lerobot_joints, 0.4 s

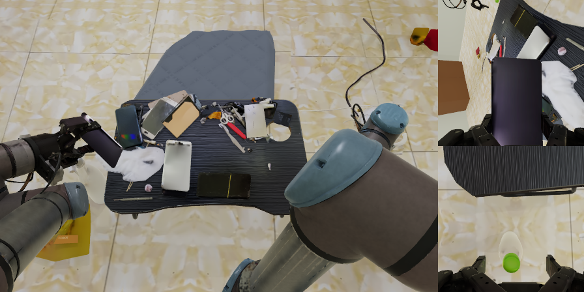R joints 53 -74 124 -139 -93 54, 441 -412 14, -5 -3 -100, 100 0 -5, 88. L joints 104 -87 141 -183 -133 -48, 448 295 189, 61 -55 -57, -43 38 -82, 71. Camera 31 -25 967, 46 0 -89, 4 -100 2
{"right_j1.pos": 53.1, "right_j2.pos": -73.5, "right_j3.pos": 124.2, "right_j4.pos": -139.0, "right_j5.pos": -92.7, "right_j6.pos": 54.0, "right_grip.pos": 100, "left_j1.pos": 104.1, "left_j2.pos": -86.6, "left_j3.pos": 141.3, "left_j4.pos": -182.5, "left_j5.pos": -133.2, "left_j6.pos": -48.4, "left_grip.pos": 81}

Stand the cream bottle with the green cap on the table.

{"right_j1.pos": 50.9, "right_j2.pos": -72.2, "right_j3.pos": 123.8, "right_j4.pos": -139.9, "right_j5.pos": -93.1, "right_j6.pos": 51.7, "right_grip.pos": 100, "left_j1.pos": 104.1, "left_j2.pos": -86.6, "left_j3.pos": 141.3, "left_j4.pos": -182.5, "left_j5.pos": -133.2, "left_j6.pos": -48.4, "left_grip.pos": 36}
